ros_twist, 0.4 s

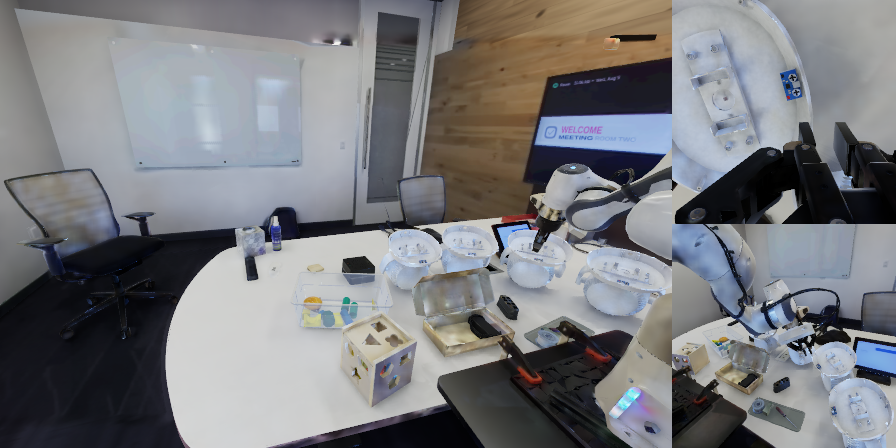R 516 -386 238, 28 -30 -91, -41 82 -40, 21. Camera -150 634 655, 89 -29 -35, -29 -96 3

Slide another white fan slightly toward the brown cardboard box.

twist: {linear: {x: 0.026, y: 0.001, z: -0.035}, angular: {x: -0.01, y: -0.01, z: 0.06}}
gripper: {position: 0.020}
